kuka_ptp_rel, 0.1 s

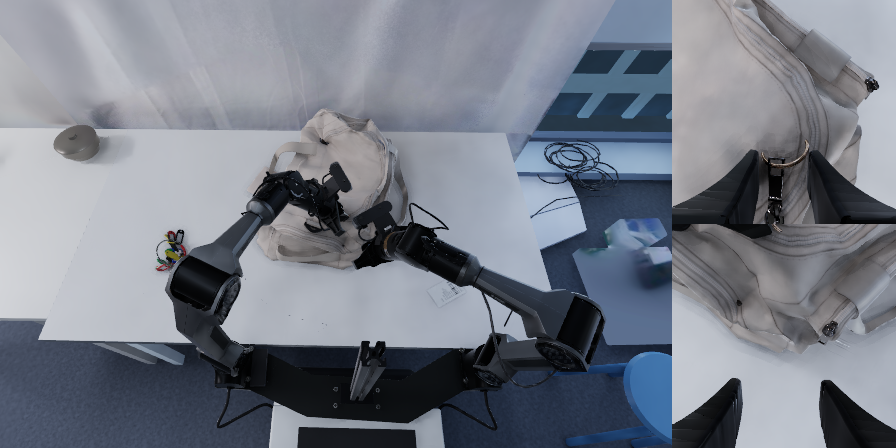R joints 56 81 -67 -14 56 28, 231 -40 197, 43 21 -88, 53 -85 6, 43. L joints -25 94 -74 -33 51 57, 331 42 181, 23 -53 -82, -91 -42 2, 27. Camera -148 43 945, 51 1 -86, 1 -100 -1

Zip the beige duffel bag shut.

R: PTP_REL {A1 -2.16, A2 1.05, A3 -1.73, A4 1.98, A5 -0.27, A6 -2.74}
R: GRIP(33.6)
L: PTP_REL {A1 0.05, A2 0.33, A3 -0.53, A4 0.34, A5 0.93, A6 -0.45}
L: GRIP(11.5)
